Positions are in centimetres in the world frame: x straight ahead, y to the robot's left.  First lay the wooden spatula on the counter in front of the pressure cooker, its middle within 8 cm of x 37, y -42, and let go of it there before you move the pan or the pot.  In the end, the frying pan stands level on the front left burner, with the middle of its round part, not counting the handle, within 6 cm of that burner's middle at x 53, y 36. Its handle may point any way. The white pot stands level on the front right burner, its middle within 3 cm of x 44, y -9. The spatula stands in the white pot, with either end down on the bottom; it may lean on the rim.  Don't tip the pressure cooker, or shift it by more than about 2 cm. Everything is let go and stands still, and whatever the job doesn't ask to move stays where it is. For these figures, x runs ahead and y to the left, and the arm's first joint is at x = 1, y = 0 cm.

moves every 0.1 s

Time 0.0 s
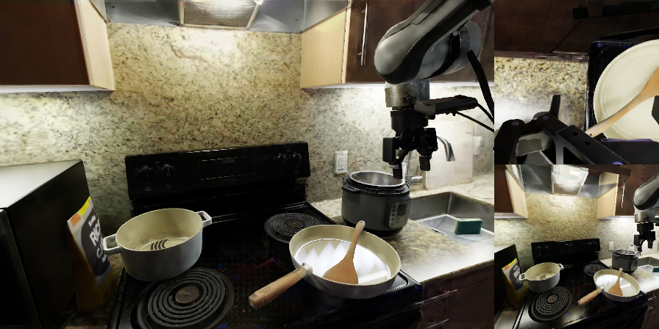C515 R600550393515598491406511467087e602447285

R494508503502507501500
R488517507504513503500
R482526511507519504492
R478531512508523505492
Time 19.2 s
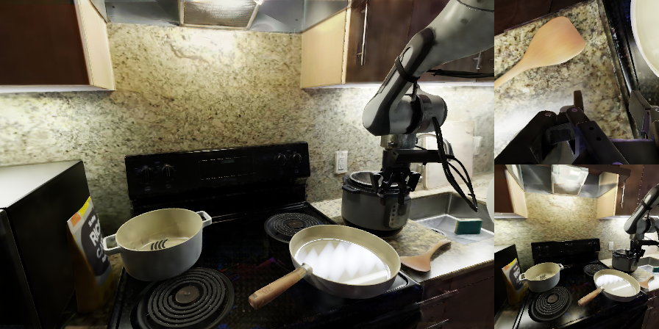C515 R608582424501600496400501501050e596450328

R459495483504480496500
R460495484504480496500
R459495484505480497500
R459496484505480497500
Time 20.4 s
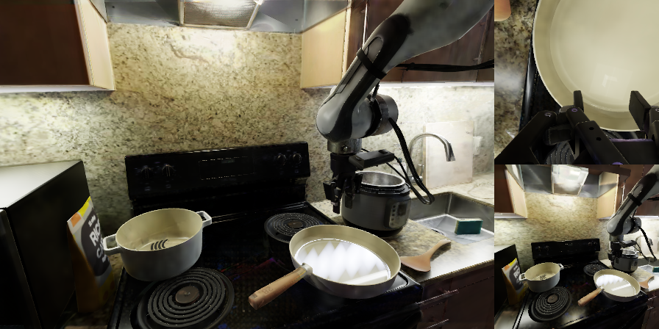C515 R566581414505600499415504448050e587448320

R460497487506480498500
R461497488506480498500
R461496487506480498500
R461496488505480499500
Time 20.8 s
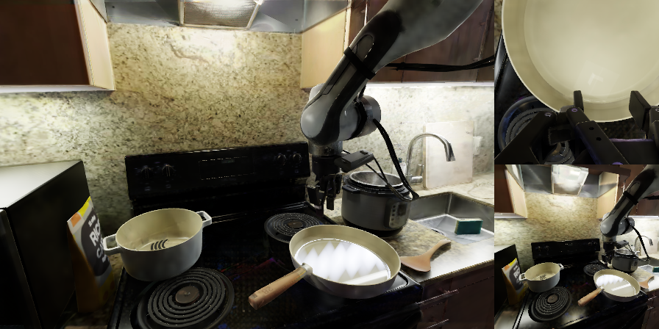C515 R552581410506600501426505433050e585448319

R461496489505480499500
R460496490505480499500
R459495492506480499500
R458496494505480499500
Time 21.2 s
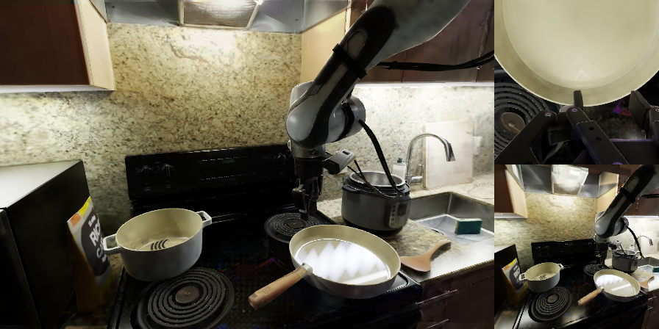C515 R539580406506600504439507421050e583448318

R456496495505480500500
R455498495505480500500
R455500496504480500500
R453501496504480501500
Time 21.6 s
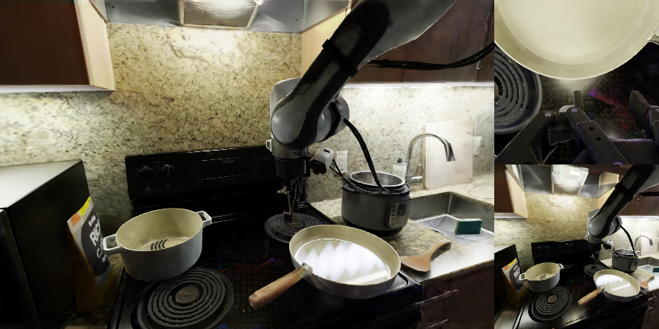C515 R526579402506600507455509411050e581448318

R451502497503479501500
R452502497503480501500
R451502497503480501500
R450502496503480501500
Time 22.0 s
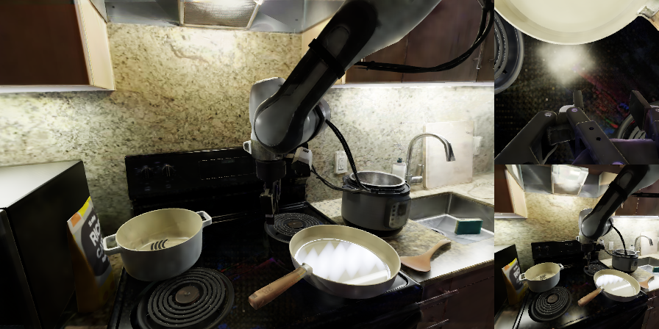C515 R512579399504599510472510404050e579450321

R451502496503480501500
R450502496503480501500
R449502495502479501500
R450502495502480501500
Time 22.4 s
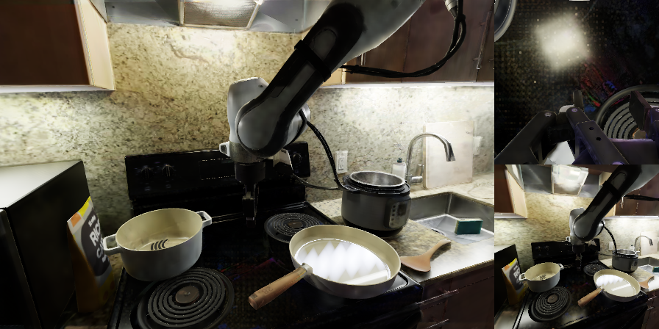C515 R498578397502599512491512401050e575451325

R450502495502480501500
R450502494502480500500
R451502494502480500500
R450502493502480500500
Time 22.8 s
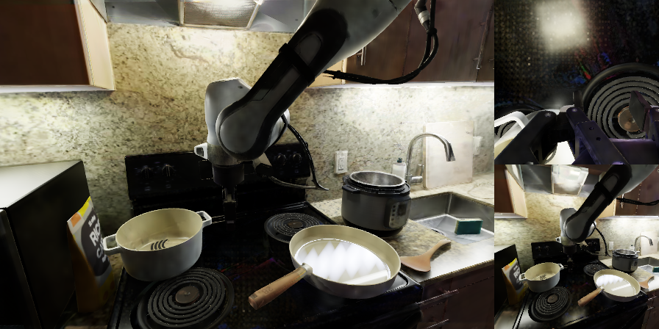C515 R484578394499599513509514401050e572454329

R449501493501480500500
R450501494501480500500
R449501494501480500500
R450501494502480500500
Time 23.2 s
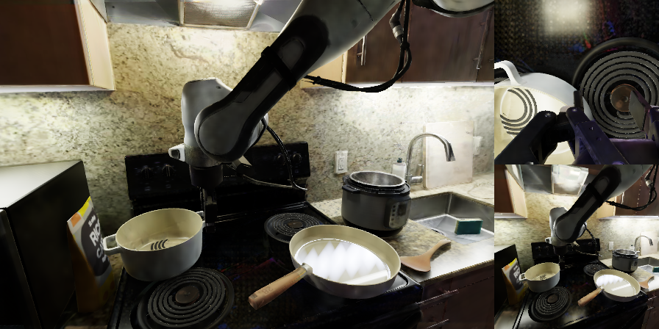C515 R470578391496599514527514405050e567458334

R453502494502481500500
R463502496501485500500
R468502497501487500500
R473501499501489500500
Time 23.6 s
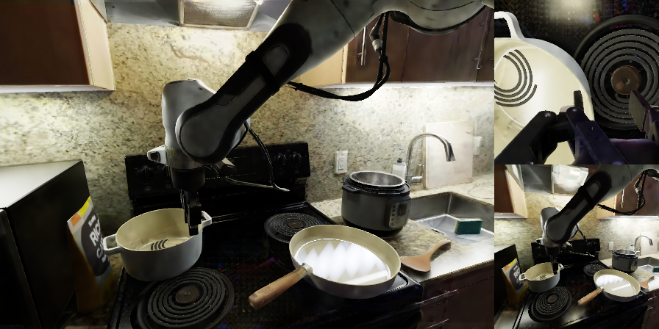C515 R460578389494599513540515409050e563461337

R475500499502490500500
R477500498502491500500
R480500498502492500500
R482500498501493500500
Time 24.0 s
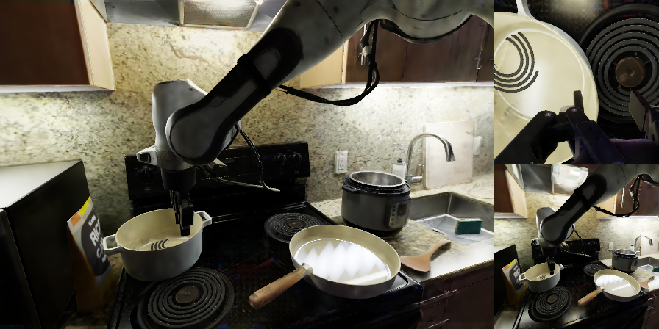C515 R455578388493599513545515412050e561464339

R484500499501493500500
R485500499501493500500
R485500499502493501500
R487500499502494501500
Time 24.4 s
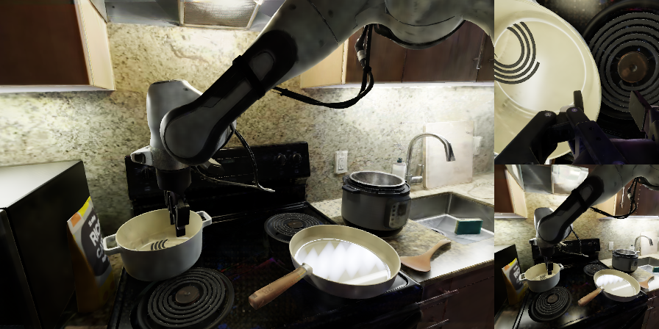C515 R452578388492599513549515414050e559465340

R490500499502496500500
R492500499502497500500
R493499500502497500500
R494499500501497500500
